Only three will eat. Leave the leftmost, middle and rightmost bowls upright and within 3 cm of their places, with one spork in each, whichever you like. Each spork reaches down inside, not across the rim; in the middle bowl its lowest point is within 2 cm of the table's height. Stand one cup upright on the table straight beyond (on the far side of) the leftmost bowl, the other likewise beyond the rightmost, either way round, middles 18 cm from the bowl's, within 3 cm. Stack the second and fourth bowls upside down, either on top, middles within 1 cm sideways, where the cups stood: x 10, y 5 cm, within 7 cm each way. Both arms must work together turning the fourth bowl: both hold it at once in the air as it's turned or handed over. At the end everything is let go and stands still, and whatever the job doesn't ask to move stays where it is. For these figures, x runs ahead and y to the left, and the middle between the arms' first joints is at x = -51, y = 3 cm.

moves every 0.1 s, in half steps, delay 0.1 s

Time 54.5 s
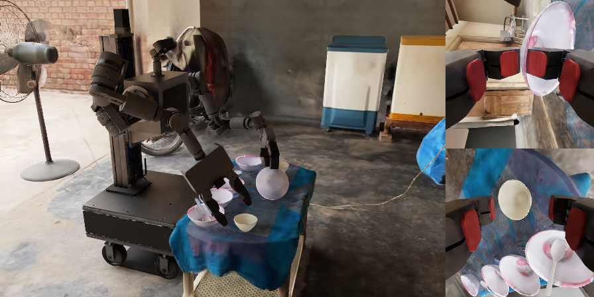C520 R514695597545588517423547457106e405565564 L562683671506516402498599516002e500672819

hold
hold
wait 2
L501510502497496499499
L499524504494490500499
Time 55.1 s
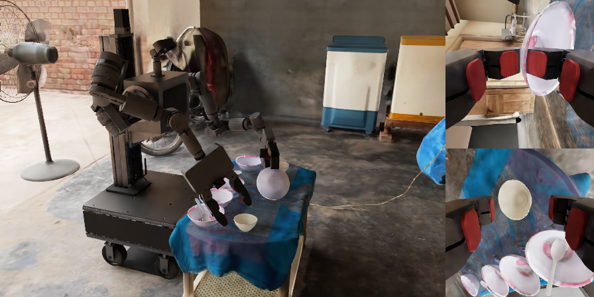C520 R514695597545588517423547457106e405565564 L563683671508515401499599515002e498673820

L498528505494490500499
L499524503
L498518501
L501510504500500500534
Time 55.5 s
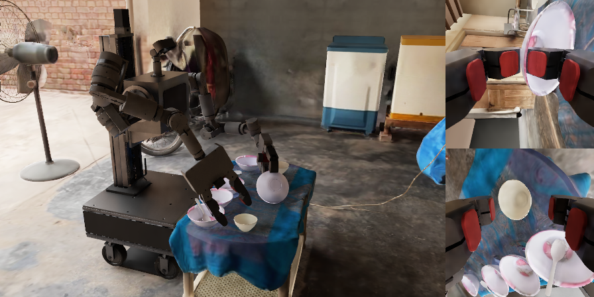C520 R514695597545588517423547457106e405565564 L563688672512512401498599512002e491676819

L499506504500500500534
L500500500502500499540
L501498496504500501515
L501492497511500502540
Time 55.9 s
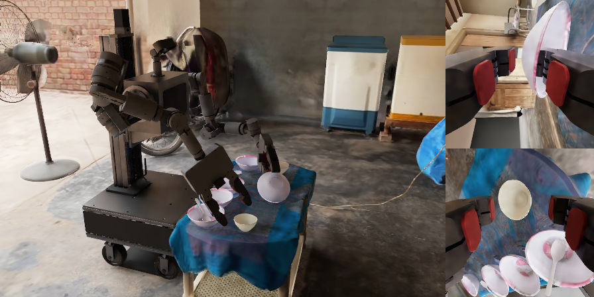C520 R514695597545588517423547457106e405565564 L563689672513512402498599512047e492676820

L499486498516500503532
L499482498522500501535
L499482498523500500522
L500500506523500500506
